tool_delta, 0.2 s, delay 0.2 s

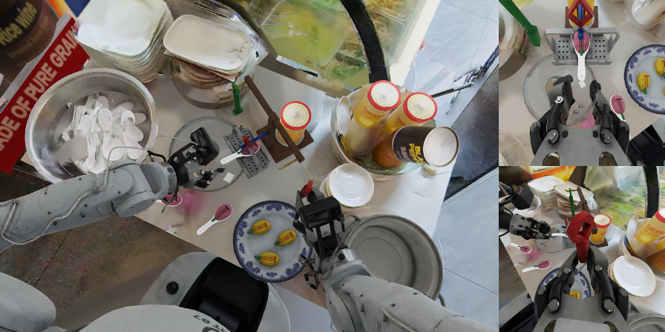R 117 665 124, -32 30 90, 94 0 34, 16. L -88 783 222, 65 65 39, 52 0 -86, 29. Camera 891, 0 96 27, 100 0 0

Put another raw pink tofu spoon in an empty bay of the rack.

R500500500500500500484 L461538467504503497501
